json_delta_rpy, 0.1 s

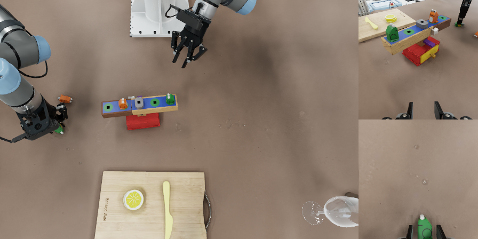R 533 -364 32, 3 1 -100, 48 -88 0, 41. L 317 64 88, 54 -42 -73, -61 -79 0, 38. Camera 848 10 803, -39 5 -92, 5 100 4

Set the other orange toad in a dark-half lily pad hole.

{"right": {"position": {"x": 0.0, "y": 0.4, "z": 3.6}}}
